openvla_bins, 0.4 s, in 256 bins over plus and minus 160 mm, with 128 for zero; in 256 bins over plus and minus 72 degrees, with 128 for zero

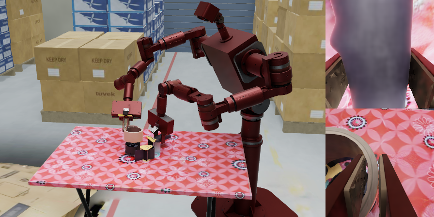R -178 96 1823, -4 87 -49, -100 -4 1, 9. L -17 152 1925, -6 86 51, -67 -41 61, 42. Camera 845, 0 -94 -34

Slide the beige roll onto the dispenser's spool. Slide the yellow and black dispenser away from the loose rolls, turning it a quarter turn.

129 129 125 128 128 128 0 128 128 128 128 128 128 0
